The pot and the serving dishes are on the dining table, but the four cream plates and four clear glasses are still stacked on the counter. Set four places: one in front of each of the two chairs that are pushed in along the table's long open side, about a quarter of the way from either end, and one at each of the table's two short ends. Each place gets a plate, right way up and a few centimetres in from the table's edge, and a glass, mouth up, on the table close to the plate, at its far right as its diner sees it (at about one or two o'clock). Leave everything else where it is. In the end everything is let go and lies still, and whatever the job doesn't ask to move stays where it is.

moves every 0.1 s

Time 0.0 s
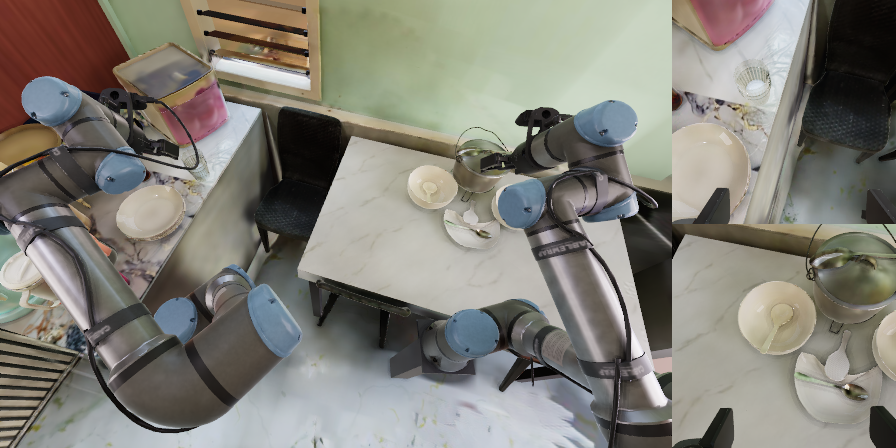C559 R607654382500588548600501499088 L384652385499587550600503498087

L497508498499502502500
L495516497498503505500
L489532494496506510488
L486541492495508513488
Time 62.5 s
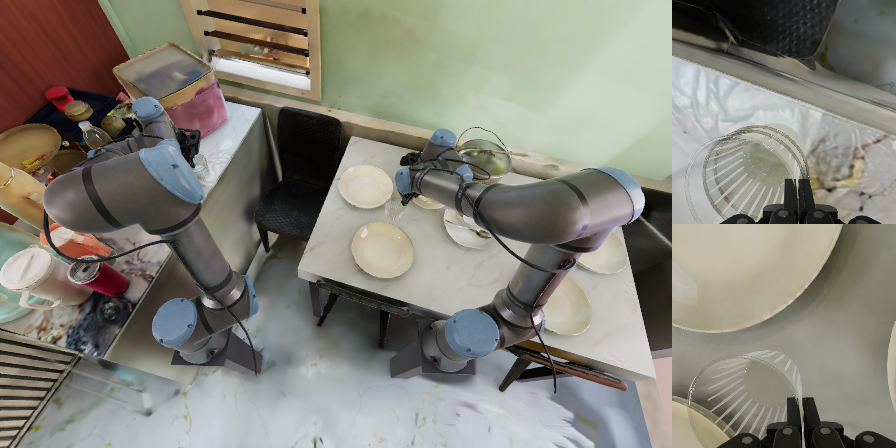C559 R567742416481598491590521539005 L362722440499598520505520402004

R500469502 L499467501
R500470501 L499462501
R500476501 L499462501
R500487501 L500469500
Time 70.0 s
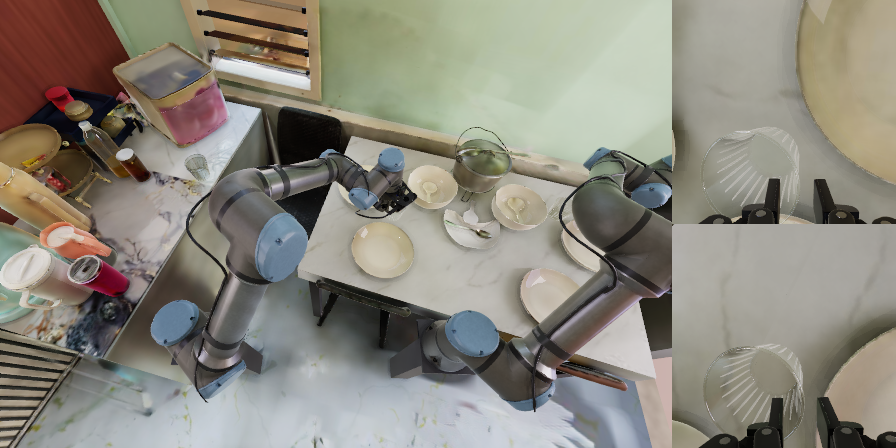C559 R738736412485598515567521429025 L552736406516598512420520443025

R480451496500495499500 L471450500500497500500
R457459497500490500500 L454456504500494500500
R434476501500485500500 L435472509500490500500
R430488502500485500500 L431483510500489500500
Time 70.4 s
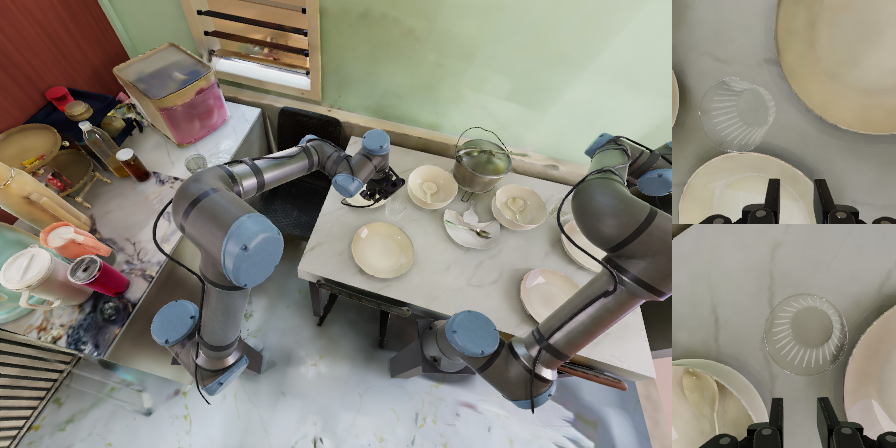C559 R722724411484598513576521438025 L535722407515598513425520437025

R426496505500484500500 L427491512500489500500
R427496504500484500500 L427491512500489500500
R426496504501484500500 L427491512500489499500
R426496504501485500500 L427491512500489499500
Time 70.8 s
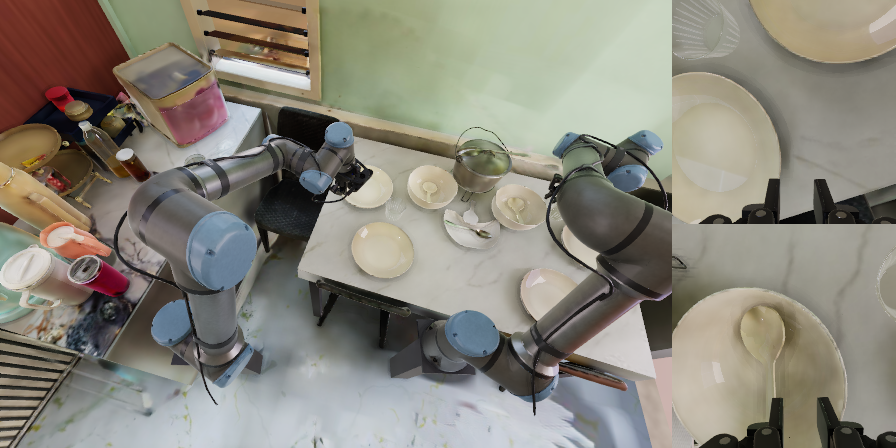C559 R695723412481598510587521455025 L508719412513598515435520427025

R426495504501485500500 L427491512500489500500
R426496504500484500500 L428491512500489500500
R426496504500484500500 L428492512500489500500
R427496504500484499500 L427492512500489500500
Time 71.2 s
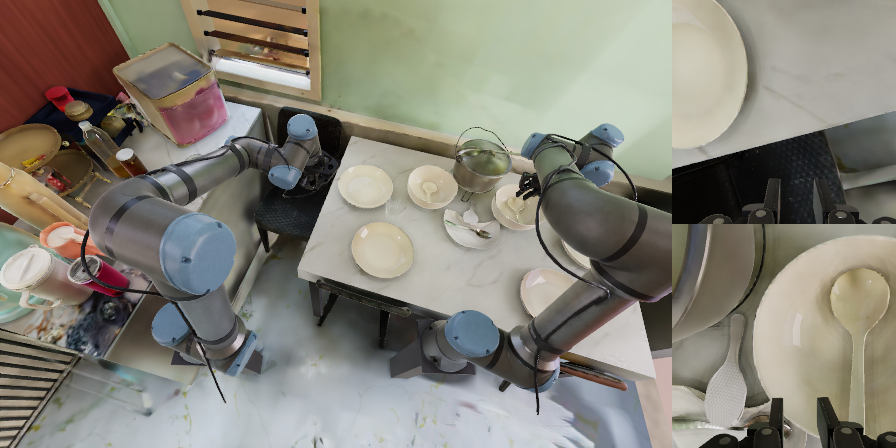C559 R668722414480598506594521473025 L482716416511598517446520418025

R427496504500485499500 L427492512501489500500
R426496503500484500500 L427492511500489500500
R426496504500485500500 L428492511500489500500
R426496503501484500500 L428492511500489500500
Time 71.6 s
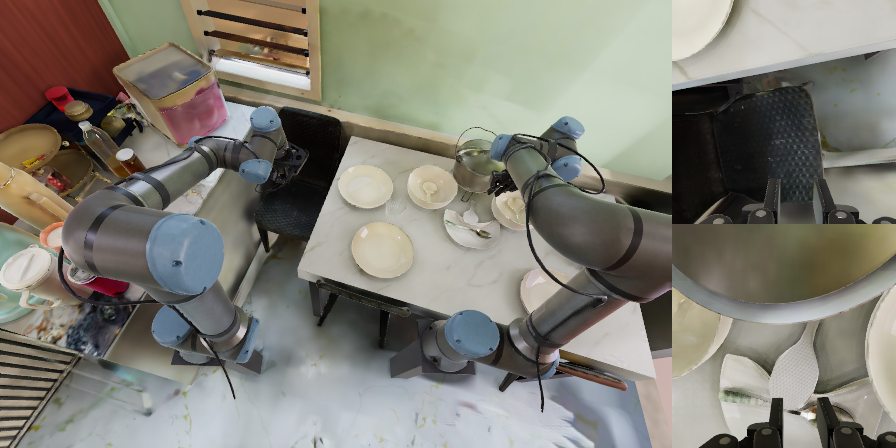C559 R641720415479598501597521492025 L455713421508598518458520412025

R426497504501485500500 L428492511500489500500
R427497503500484500500 L428492511500489499500
R426497504500485500500 L428492511500489499500
R427497503500484500500 L428492511500489500500
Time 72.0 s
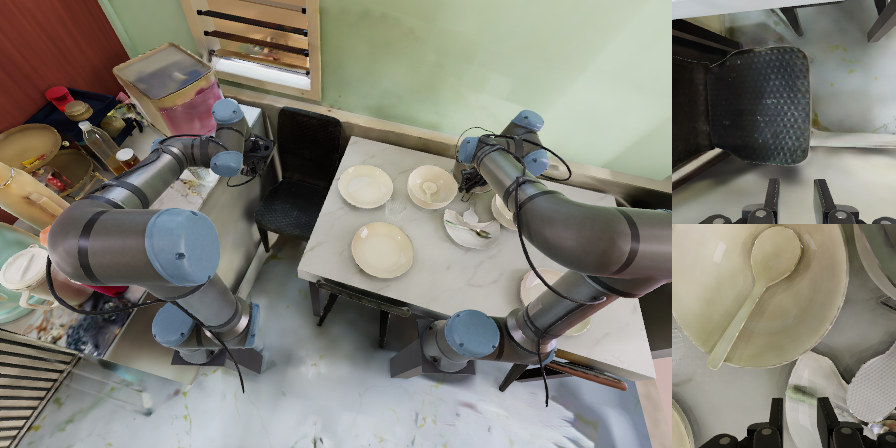C559 R614719416480598498597521511025 L428711425506598519471520407025

R427497503500485500500 L428492511500489500500
R427496503500484500500 L428492512500489500500
R426500502500485500500 L427491512501489500500
R427503502500485500500 L428491512500489500500
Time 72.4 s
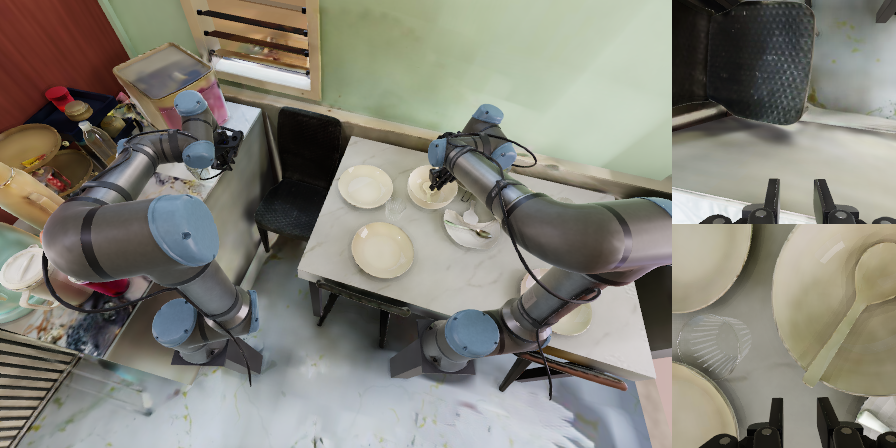C559 R587719417480598494593521530025 L402708429503598520484521403025

R441516501500488500500 L428493512500489500500
R455527500500491500500 L428493512500489500500
R477531498500496500500 L428495513500489500500
R488527497 L428498513500489500500
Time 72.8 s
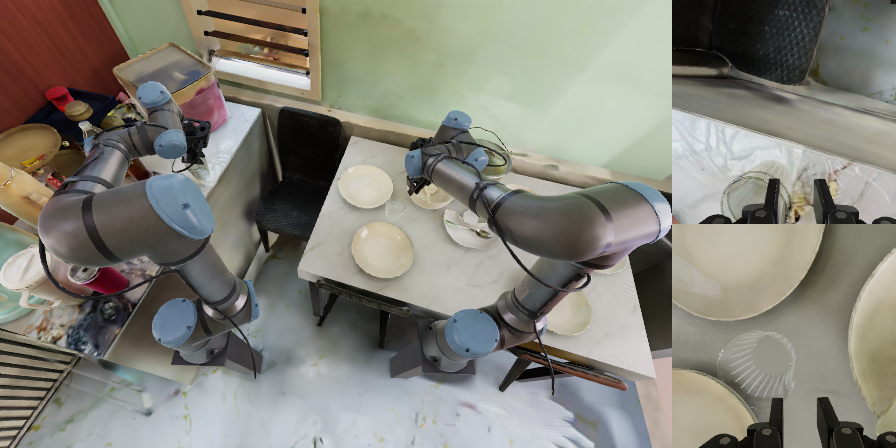C559 R572727417481598492590521539025 L375705433500598520497520402025

R498515498 L444513513500491499500
R499507499 L459525512500493500500
L481530510500497500500
L492527506
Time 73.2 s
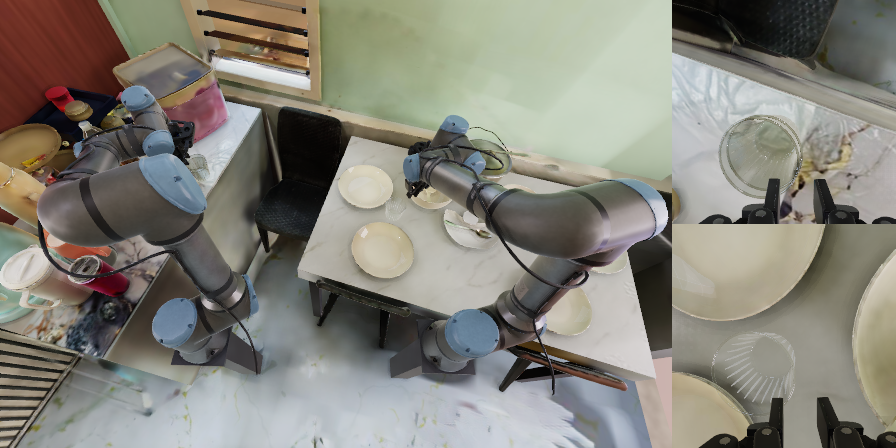C559 R572730417481598492590521539025 L362713437499598521505521402025

L500516502
L501507501
hold
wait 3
R496507501 L500507501
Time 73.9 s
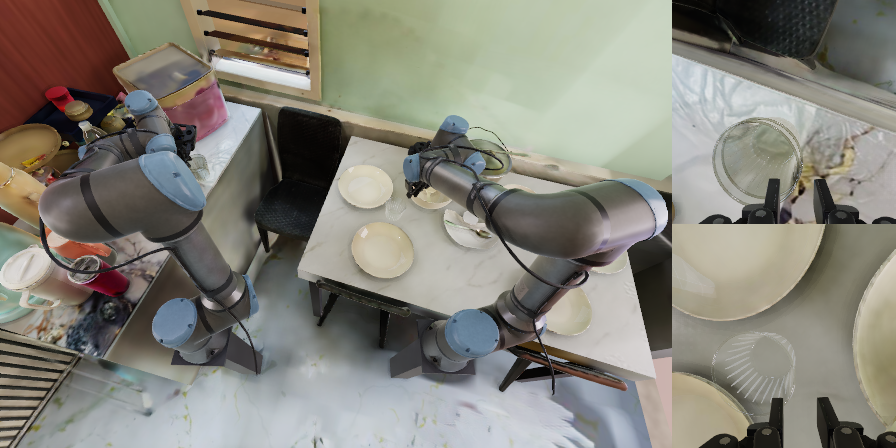C559 R572730417481598492590521539025 L362716438499598520505521402025

R493514503 L500512503
R490521503 L500519504
R491524502 L501522505
R493523500 L500521504
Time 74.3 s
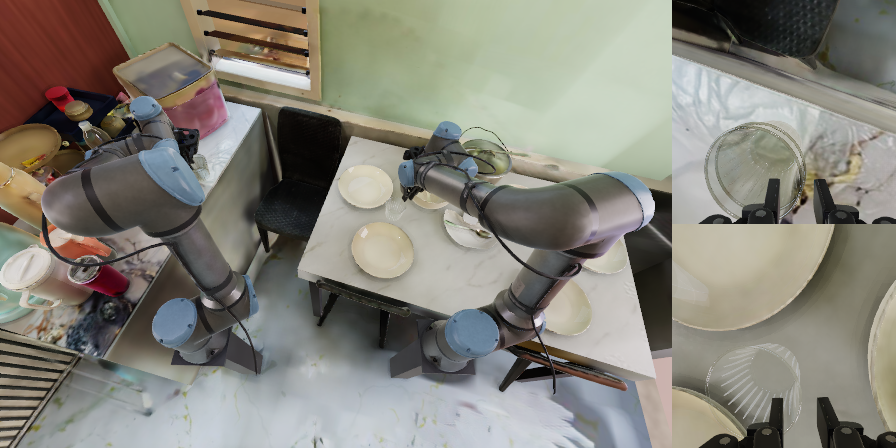C559 R569738418481598492590521539025 L362722440499598521505521402025

R495520499 L500518503
R496516499 L500515502
R496515499 L500515502
R498509499500500500495 L500509501500500500494
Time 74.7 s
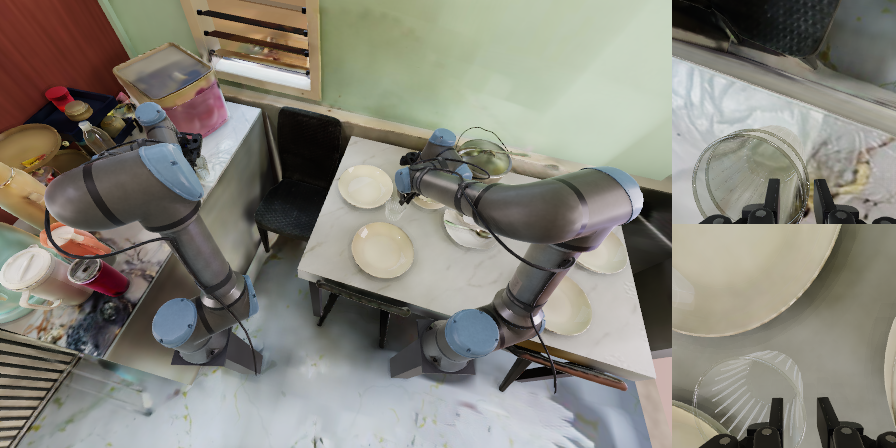C559 R567744417481598492590521539025 L362727441499598521505521402025

R499504499500500500495 L500504500500500500494
R500500500500500500475 L500501500500500500475
R500500500500500500480 L500501500500500500480
R500500500500500500481 L500501500500500500481
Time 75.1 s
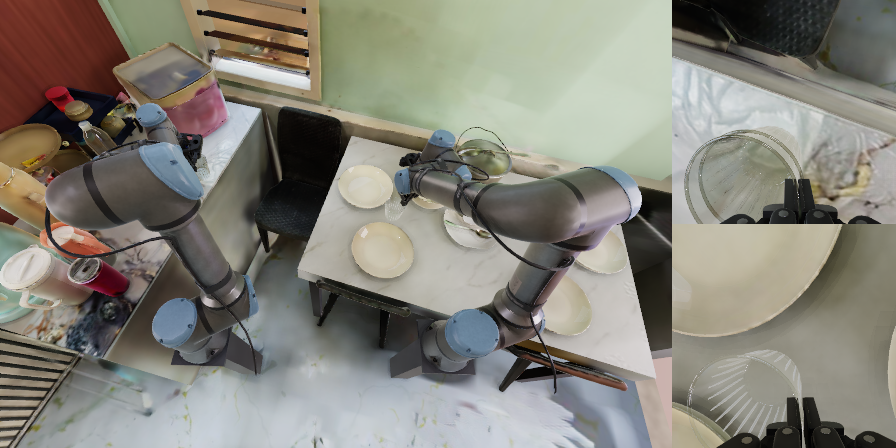C559 R567744417481598492590521539006 L362728441499598521505521402004

R500500500500500500494
R500500500500500500495
R500500500500500500495
R500494500 L500494500
R500487500 L500488500
R500475501 L500476500
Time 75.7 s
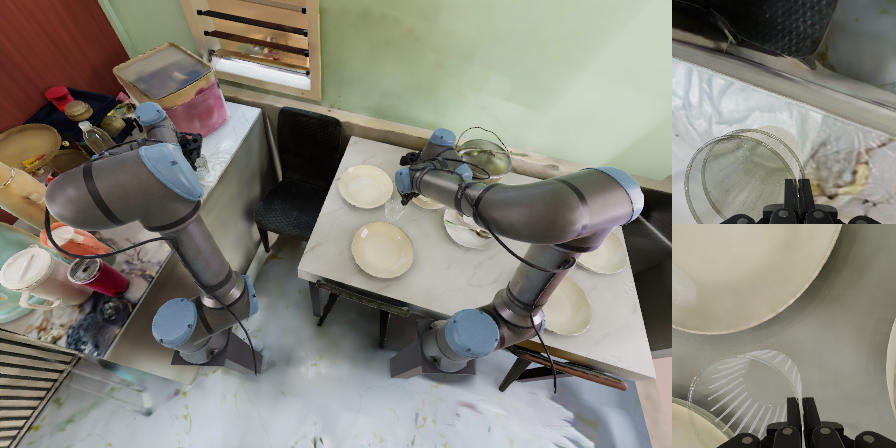C559 R567742417481598491590521539005 L362726441499598520505520402004

R499469501 L500467501
R499470501 L500461501
R500476501 L500462500
R500486501 L499468500
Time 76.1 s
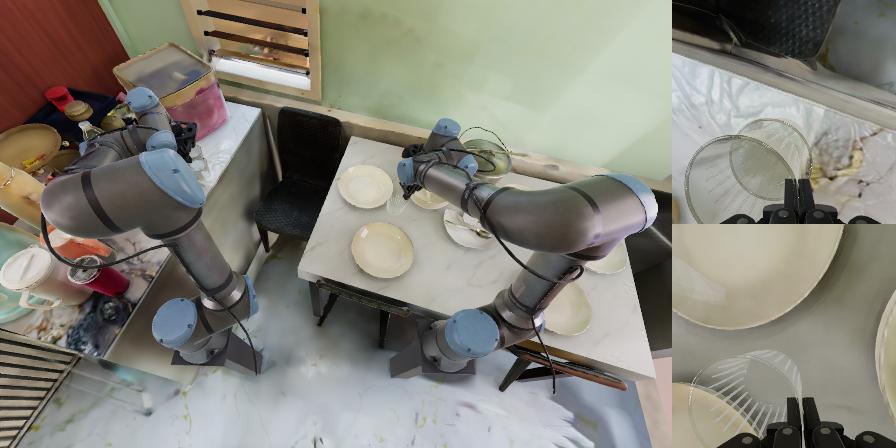C559 R567733417481598491590521539005 L362714441499598520505520402004

R500493501 L499476500
L499486501
L499492501
L500496501
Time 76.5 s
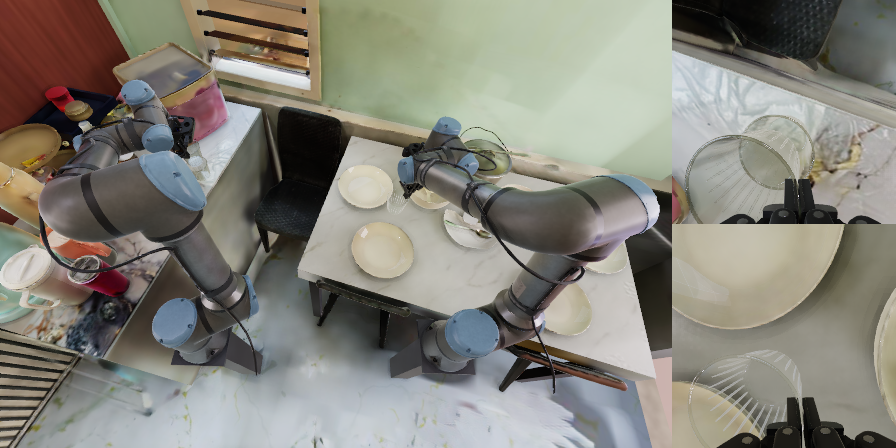C559 R567732417481598492590521539005 L362710441499598520505520402003

L500497500
L500497500
L499497500
L499498500
L499498500
L499498500
L499498500
L499498500
L500498500
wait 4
R505493497 L506493499
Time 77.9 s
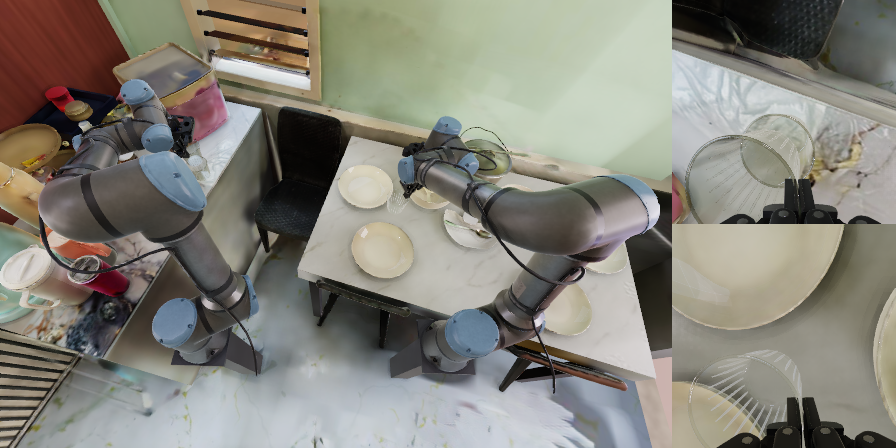C559 R567732417481598492590521539005 L362709441499598521505521402003

R510487495 L511486497
R525478488500502500495 L527478493500501500496
R536475484500503500495 L538476490500503500496
R554481477500507500495 L557485485500507500496
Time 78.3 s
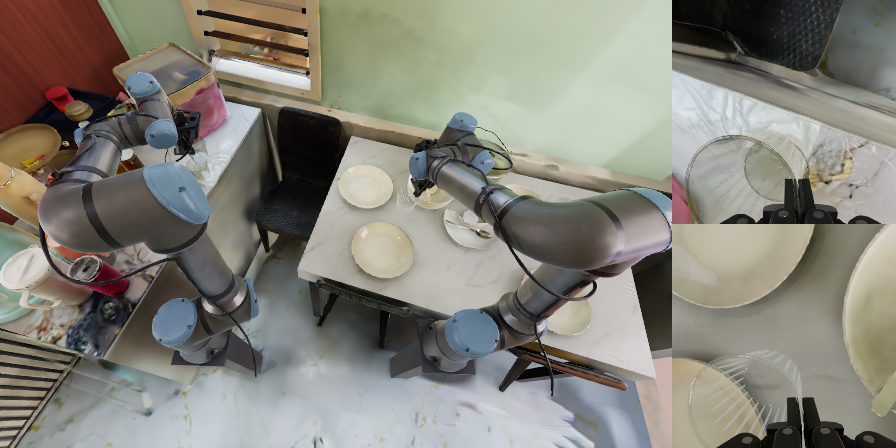C559 R577724413481598492591521537005 L372702438499598521502521402003

R563490474500509500495 L566496481499510500496
R570497471500512500495 L574505479499512500496
R570497471500512500495 L573505480500512500496
R570498471500512500495 L574506479500512500496
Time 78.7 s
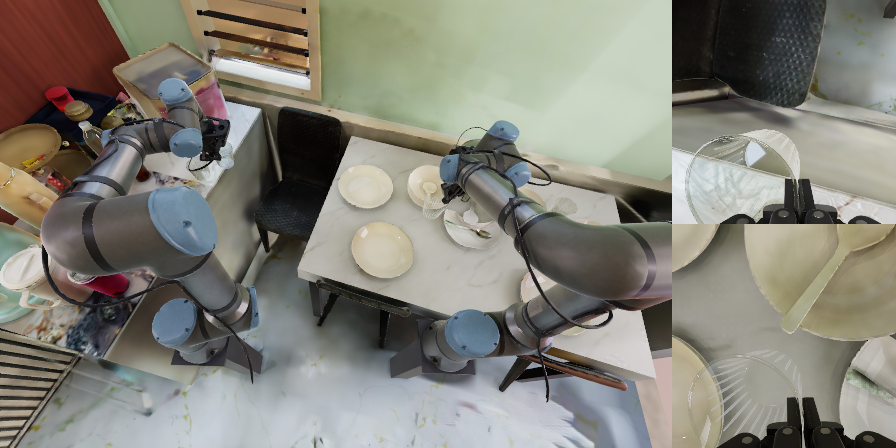C559 R602722403480598496595521523005 L398703431502598520488520403003

R570498471500512500495 L573505480500512500496
R570498471500512500495 L573506480500512500496
R570499471499512500495 L573506480500512500496
R570499470499512500495 L574506479500512500496
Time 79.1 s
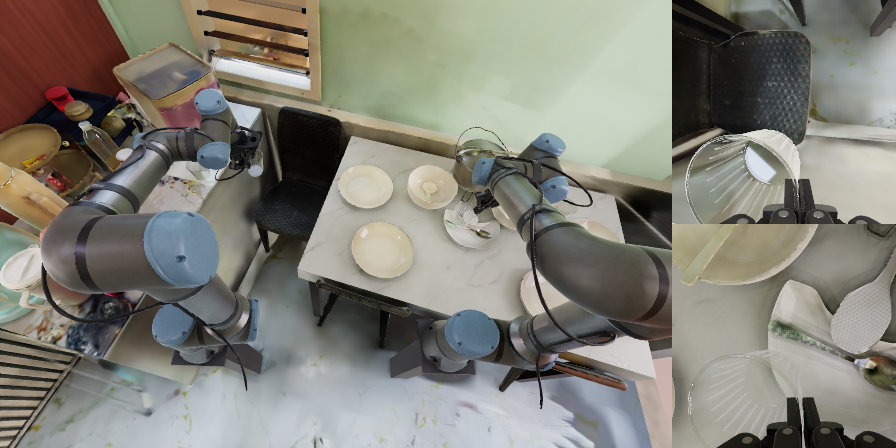C559 R628721393479598498597521509005 L425704424505598520474521406003

R569498470500512500495 L573505479500512500496
R569498469500512500495 L573506480500512500496
R569498468500512500495 L573506480500512500496
R568499467499512500495 L573507480499512500496
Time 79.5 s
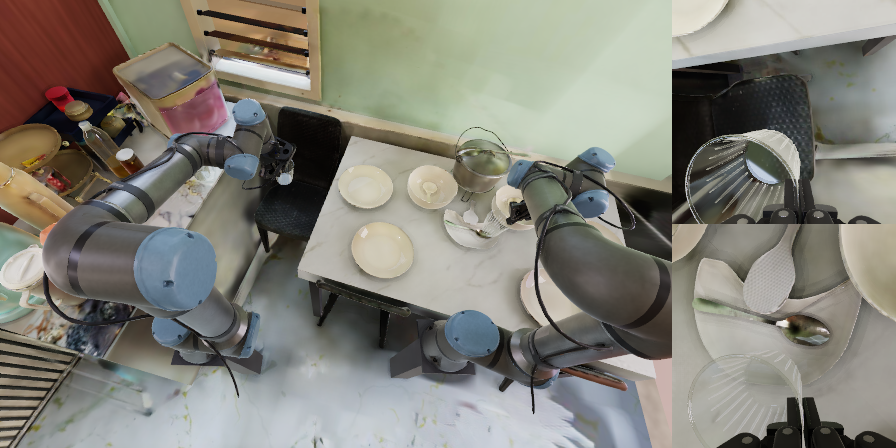C559 R653719382479598502598521494005 L452706417509598519459521411003

R567498466500512500495 L573506480500512500496
R567498465500512500495 L573506481500512500496
R567498464500513500495 L574507481500512500496
R566499464499513500495 L573506481499512500496
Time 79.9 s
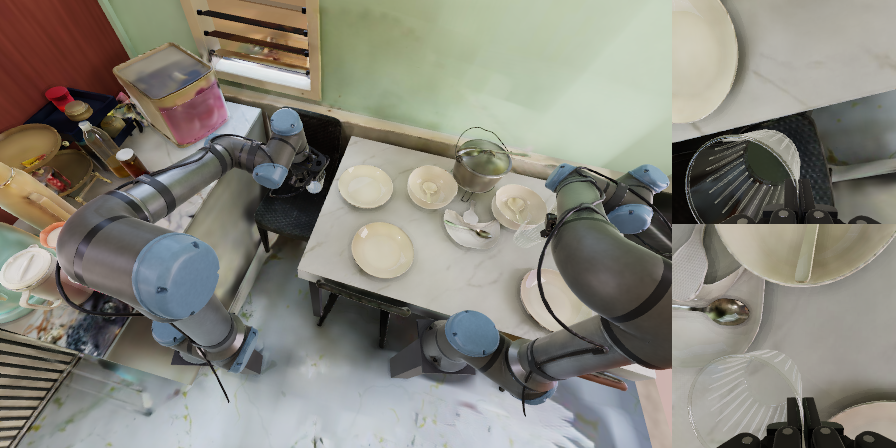C559 R678718369480598505595521478005 L479708410512598517446521418004

R566499463499512500495 L573507480499512500496
R565499462500512500495 L573507480500512500496
R565499461500512500495 L573507480500512501496
R564499460500513501495 L574506481500512501496
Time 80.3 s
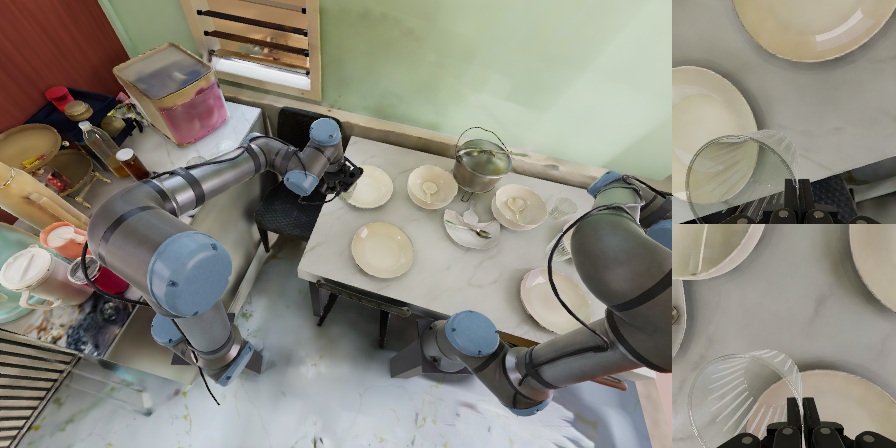C559 R702717356481598508591521463005 L506710403514598515434521427004

R564499460500512501495 L573507480500512500496
R564499460500513500495 L573508480500512500496
R564499460500512500495 L573507480500512500496
R562509461499512500495 L574506480499512501496
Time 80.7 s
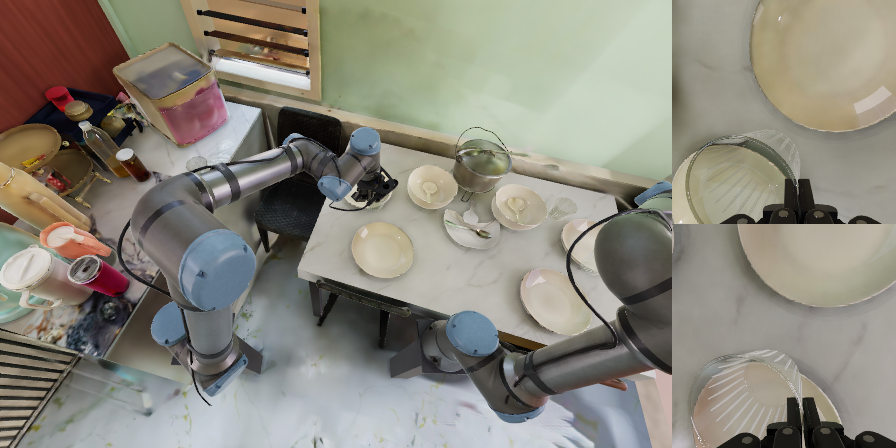C559 R726716341483598511584521450005 L533712396516598513424521438004

R560520462500511501495 L573507480499512500496
R540543475500508500495 L573508480500512500496
R523558486500505500495 L573509480500512500496
R505559497 L570518480500511501496
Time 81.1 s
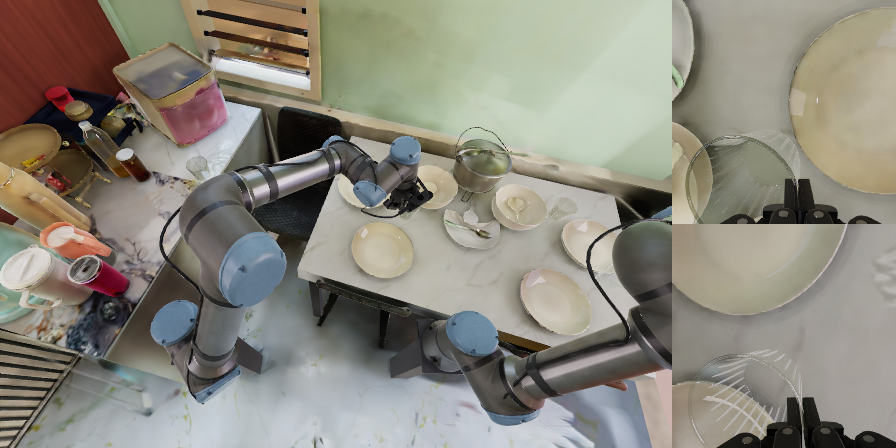C559 R739731333484598513579521442005 L560714389518598511416521450004

R502549498 L567528482499511501496
R499533499 L545548487500507500496
R499525499 L525561493500504500496
R499512500 L506561497
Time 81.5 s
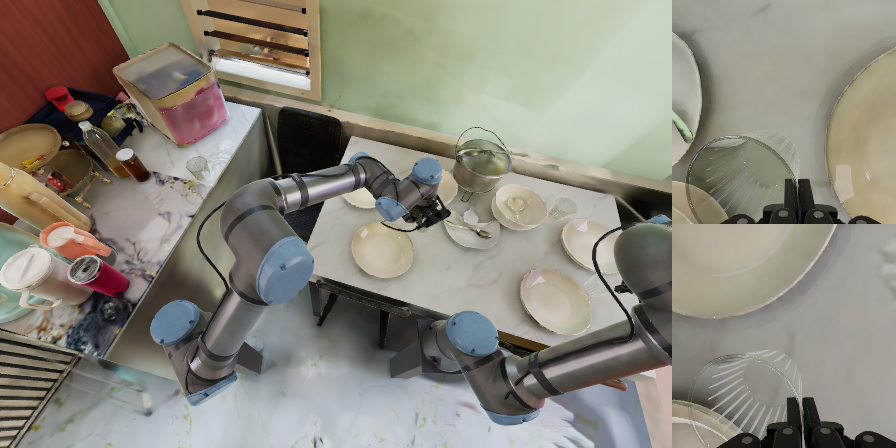C559 R740742333484598513579521442005 L575730385519598509412521457004

R499507500 L502551499
R499503500 L499534499
R500502500 L499525499
R500502500 L499513500
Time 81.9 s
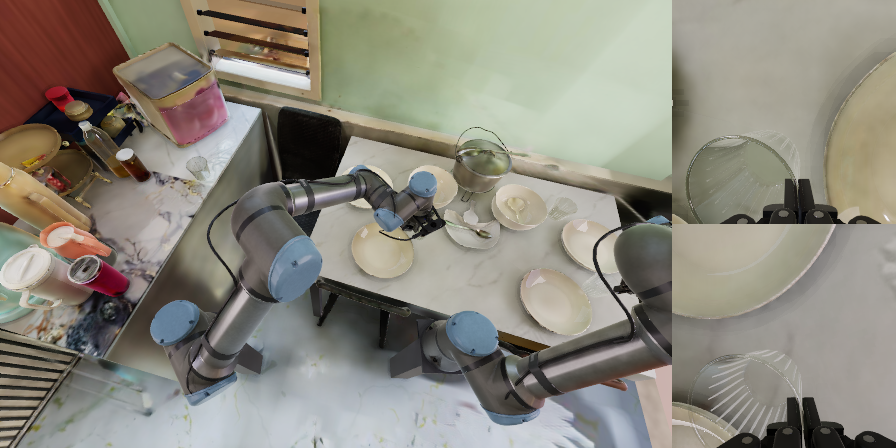C559 R740743333484598513579521442005 L575741385519598509412521458004

R500502500 L499508500
R499502500 L499504500
R499502500 L499504500
L500503500
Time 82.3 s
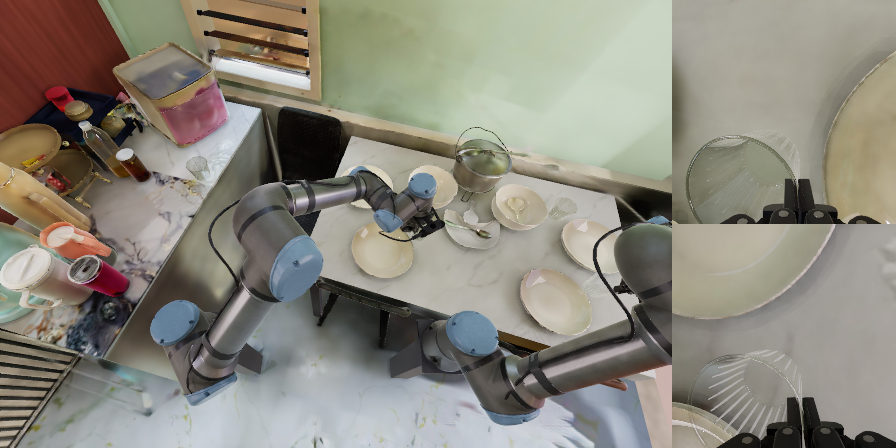C559 R740743333484598513579521442005 L575743385518598509412521458004

hold
hold
hold
hold
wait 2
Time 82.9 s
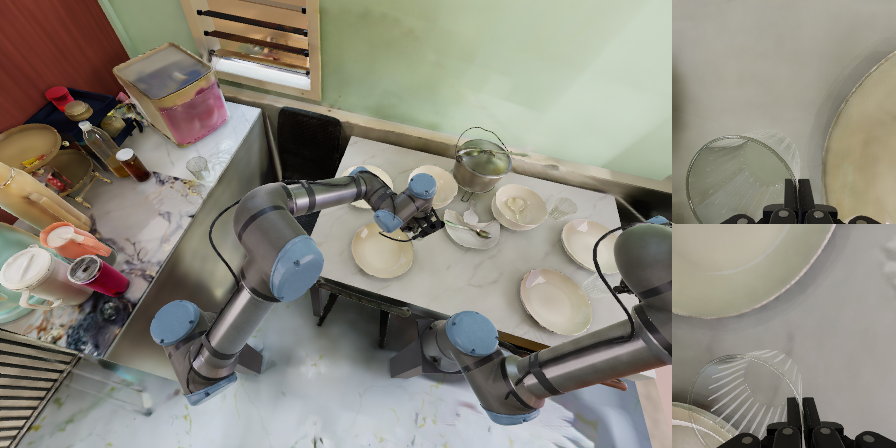C559 R740743333483598512578521442005 L575743385518598509412520458004

R500500500500500500520 L500500500500500500521
R500500500500500500520 L500500500500500500521
R500500500500500500520 L500499500500500500521
R500499500500500500508 L500499500500500500510
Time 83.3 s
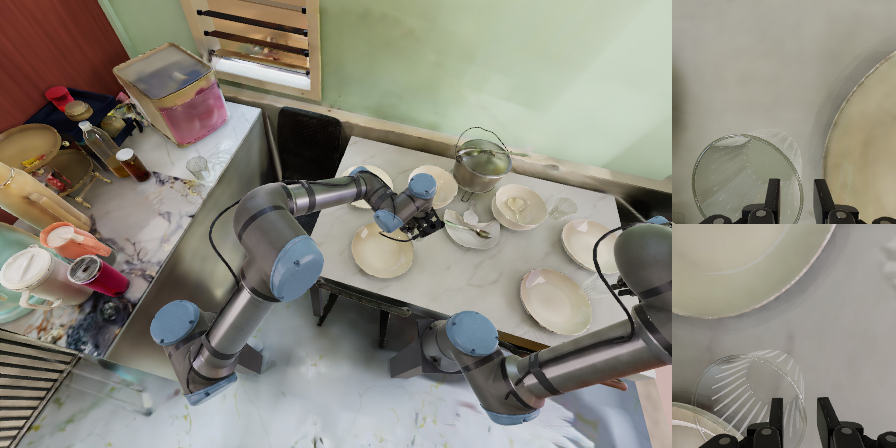C559 R740743333483598512578521442025 L575743385518598509412520458025

R502491499 L498491499
R503482498 L497483498
R506462496 L493465498
R506449495 L490453498
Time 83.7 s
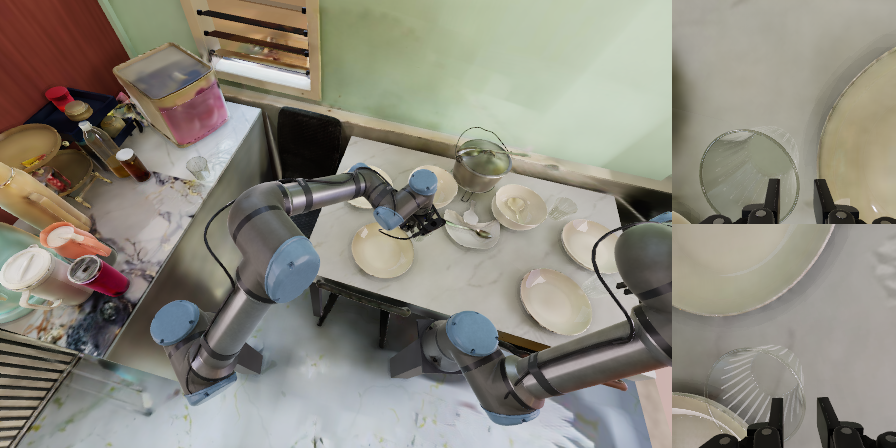C559 R741736332483598512578521442025 L574736384518598509412520458025

R506441496 L471450503500497500500
R504441497 L454456508500494500500
R503453498 L436473514500490500500
R502464498 L432484516500489499500
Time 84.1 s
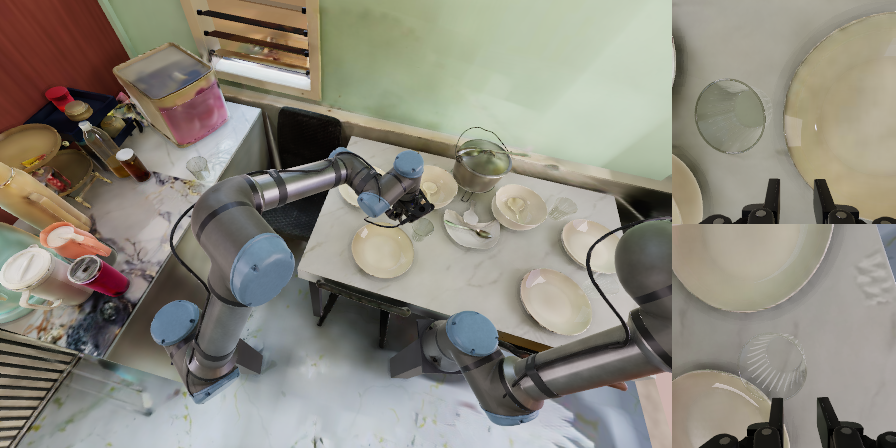C559 R742717331483598512578521442025 L557723387517598510415520450025

R501483499 L429492518500488499500
R501491499 L429492518500489500500
R500498499 L429493518500489500500
R500498499 L429493518500489500500
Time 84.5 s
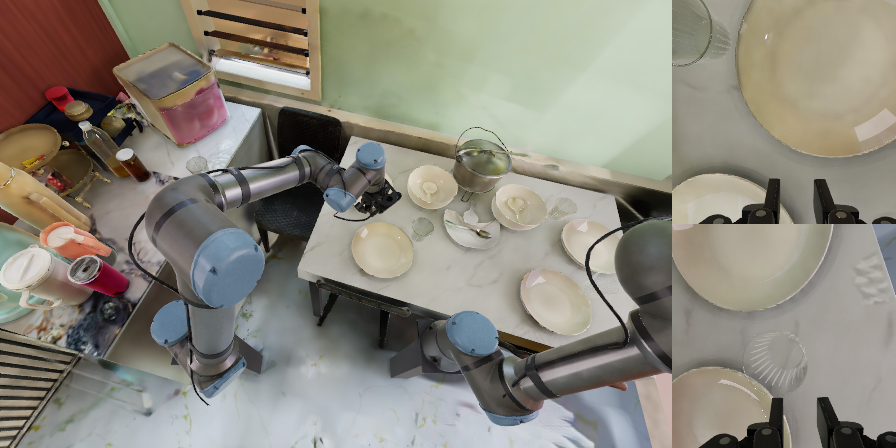C559 R742714331483598512578521442025 L531721393515598512423520439025

R500498500 L429493518500488499500
L429492518500489500500
L429493518501489500500
L429493518501489500500
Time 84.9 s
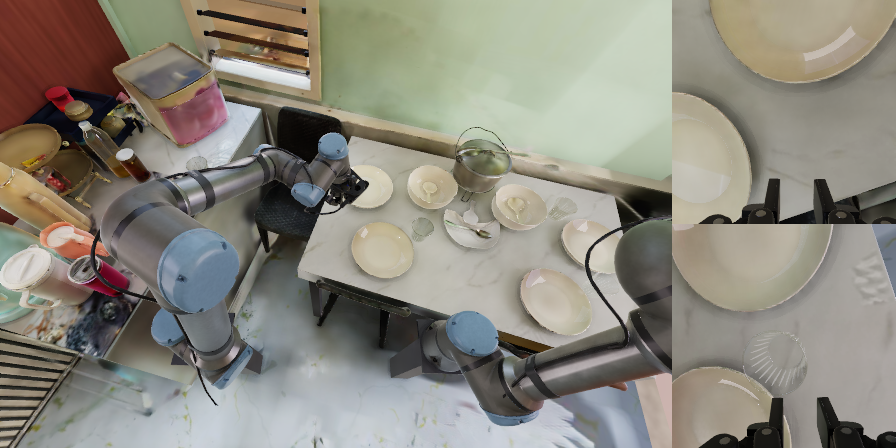C559 R742714331483598512578521442025 L505718400514598515433520429025

L429494518500488500500
L429493518500488500500
L429493517500489500500
L429494517500489499500
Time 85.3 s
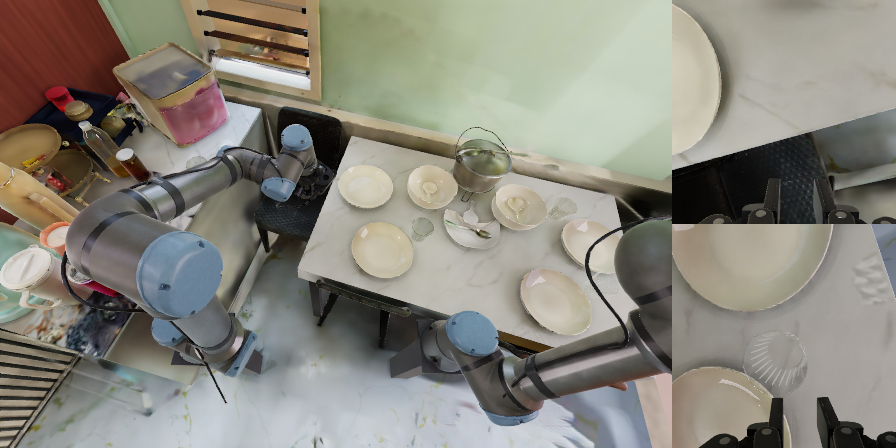C559 R742714331483598512578521442025 L479716407511598517444520419025

L429494518500489499500
L429494517500488500500
L429494517500489500500
L429494517500489500500
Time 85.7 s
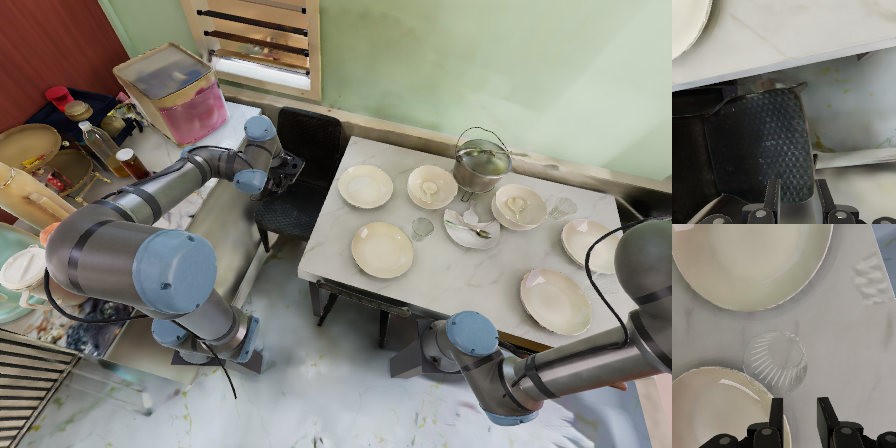C559 R742714331483598512578521442025 L456714412509598518455520413025

L429494517500489500500
L430494517500488500500
L430494517500488500500
L430494517500489500500
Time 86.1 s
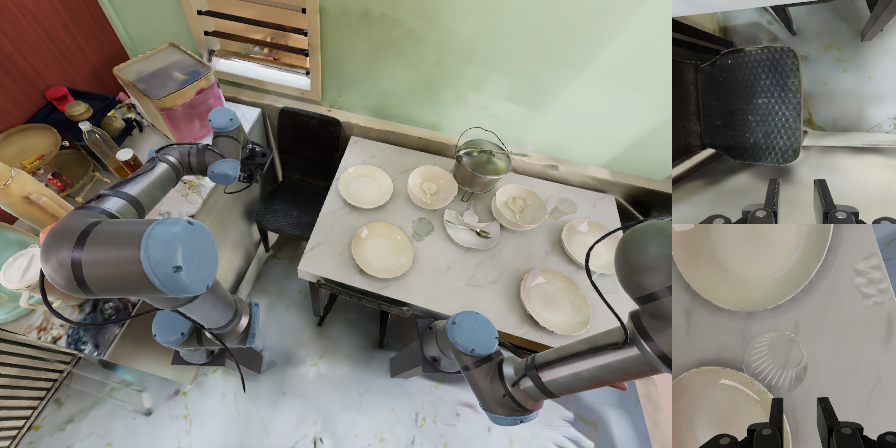C559 R742714331483598512578521442025 L427713419506598519470520407025

L429493517500489500500
L429493518501489500500
L429494518500489499500
L430495518500489500500
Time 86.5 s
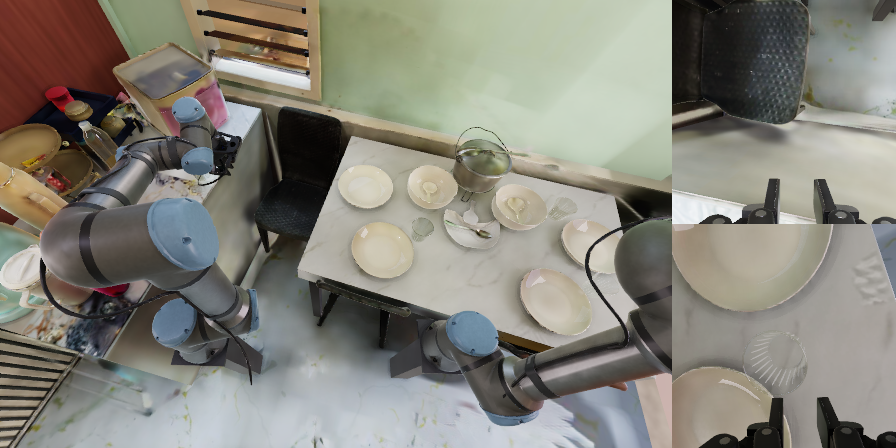C559 R742714331483598512578521442025 L400710426503598520483520403025

L430494519500489500500
L430495518500488500500
L429497519500488500500
L430501519500489500500
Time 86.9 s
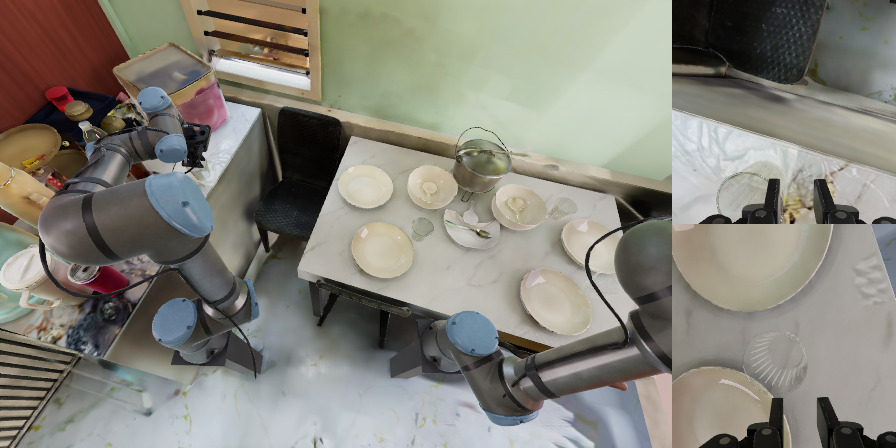C559 R742714331483598512578521442025 L375709432500598520498520402025

L446514518500492500500
L460526516500494500500
L483530511500497500500
L492525507
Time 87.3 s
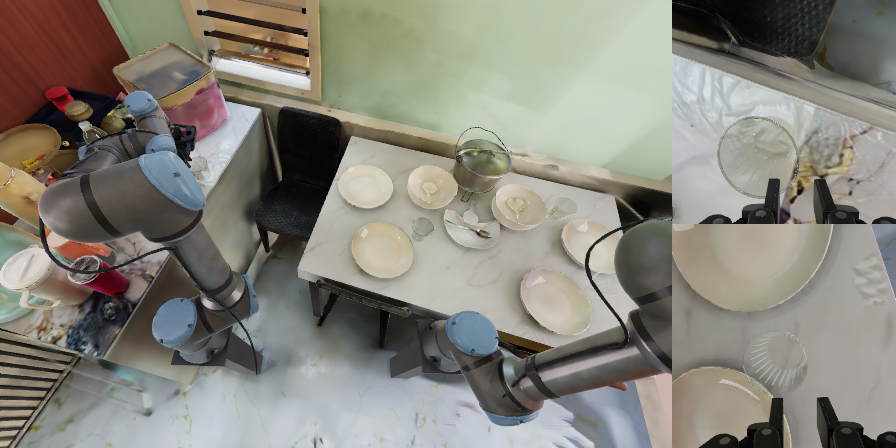C559 R742714331483598512578521442025 L361717438499598520505520402025

L500514502
L501507500
hold
hold
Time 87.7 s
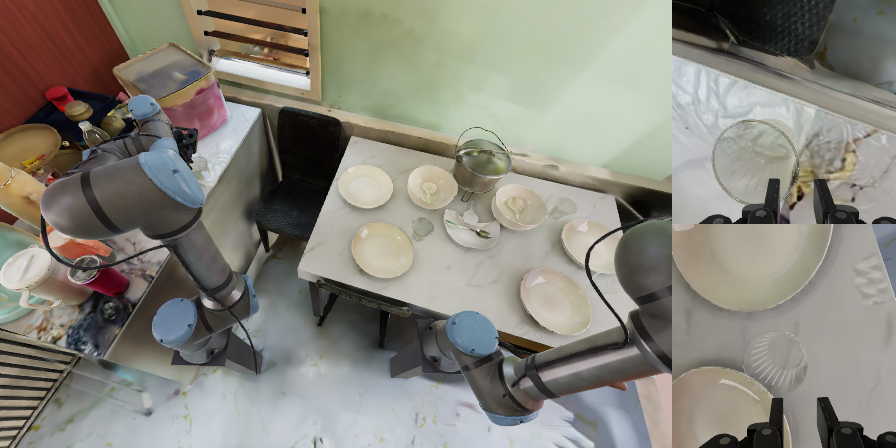C559 R742714331483598512578521442025 L362720438499598520505520402025

hold
hold
L500507502
L499513504
L499521506
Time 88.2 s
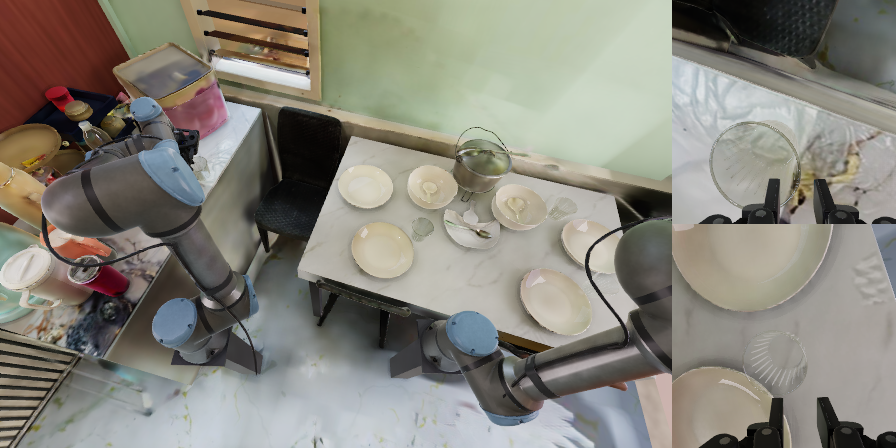C559 R742714331483598512578521442025 L361722439499598520505521402025

L499523506
L500522505
L500519504
L500517503
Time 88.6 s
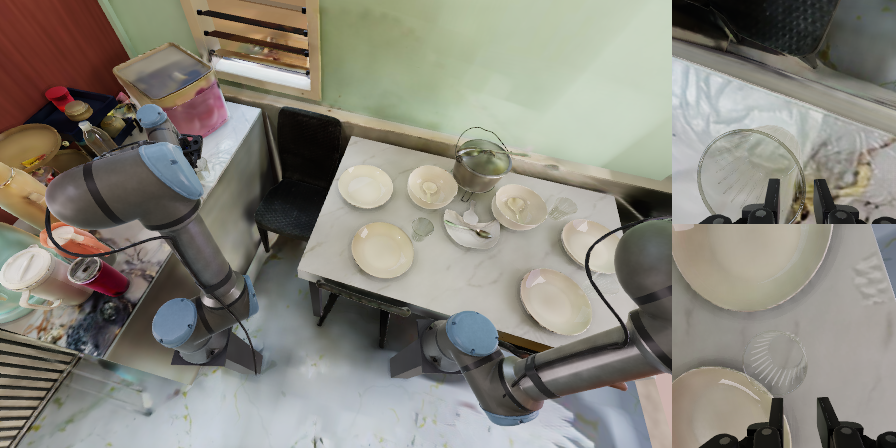C559 R742714331483598512578521442025 L361730441499598520505521402025

L500516503
L500510501500500499494
L500505501500500499494
L500502500500500499475
